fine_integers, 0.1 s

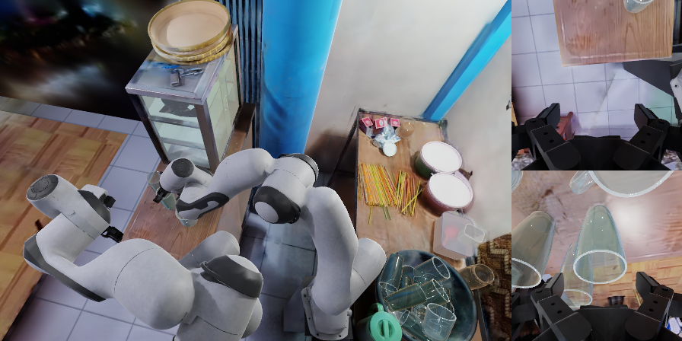R 358 464 154, 19 48 -86, -93 37 -1, 82. L 91 538 335, 2 2 -100, -26 -97 -2, 85. Camera -199 47 1207, 54 3 -84, 5 -100 0
35836,46417,15424,-15009,21990,4065,8211,9071,53818,33530,-30956,4040,-290,8490

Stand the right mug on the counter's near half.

35026,42553,20135,-15509,21977,3779,8203,9069,53828,33530,-30957,4041,-285,8493
